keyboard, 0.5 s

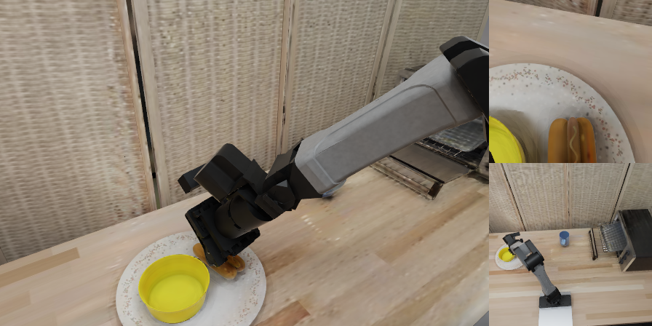R -35 459 433, -47 75 45, 69 -1 73, 43. Camera 497, 1 52 86, 100 -2 0

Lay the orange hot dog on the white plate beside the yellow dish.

> f1 z10
